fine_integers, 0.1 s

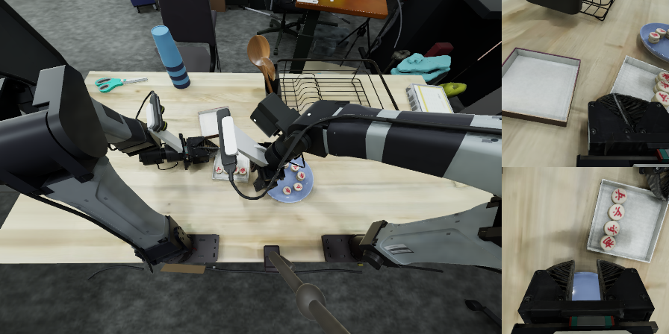R 195 52 62, -5 42 -91, 98 18 2, 34. L 308 178 31, 31 -90 -30, -92 -36 12, 0. Camera 21 65 525, 40 -1 -92, 0 -100 2
19513,5174,6198,-17851,-21494,-4175,3380,30800,17801,3060,17597,-10893,11736,0

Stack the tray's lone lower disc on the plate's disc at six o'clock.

22434,12690,6414,-19845,-19990,-4441,3258,30388,17889,2489,17826,-10879,11429,0
